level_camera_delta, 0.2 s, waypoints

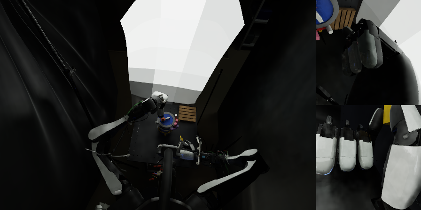R 198 1115 454, -10 77 63, 98 -3 19, 14, tips 39 92 66, 41 53 71, 22 74 4, 36 74 -10, 49 73 -28. L 47 916 577, 34 92 -22, 15 18 97, 64, tips 22 -115 86, 21 -25 88, 23 -73 23, 40 -70 13, 57 -68 2. Camera 1168, 2 83 56, 100 -3 0

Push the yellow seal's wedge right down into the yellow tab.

R507443535496529493486 L500500500500500500506t500500500i500499500
